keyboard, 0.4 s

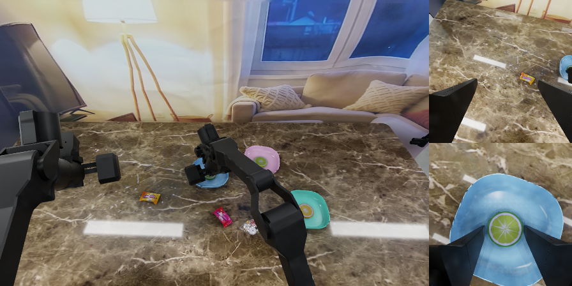R -10 704 511, -15 92 35, 92 0 40, 55. L -306 471 333, -15 81 56, 97 1 25, 86. Camera 722, 1 73 69, 100 -1 0

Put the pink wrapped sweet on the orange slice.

R> r8 z2
